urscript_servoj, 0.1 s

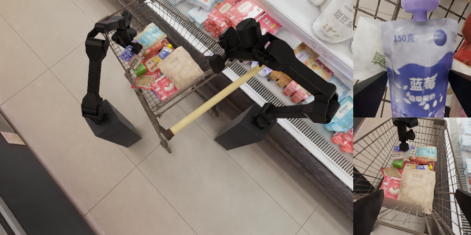R joints 1 70 75 -46 -1 0, 215 -125 481, 46 60 -65, 79 -61 0, 85. L joints 44 153 110 -48 0 20, 469 321 72, 0 0 -100, -50 -87 0, 68. Camera -225 16 1149, 24 0 -97, 3 -100 1
servoj([0.0099, 1.2195, 1.3018, -0.7943, -0.0110, 0.0008]) # right
rq_move(3) # right
servoj([0.7627, 2.6680, 1.9283, -0.8322, -0.0022, 0.3480]) # left
rq_move(54) # left

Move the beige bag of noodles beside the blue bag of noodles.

rq_move(0) # right
servoj([0.7627, 2.6680, 1.9300, -0.8351, -0.0022, 0.3480]) # left
rq_move(57) # left
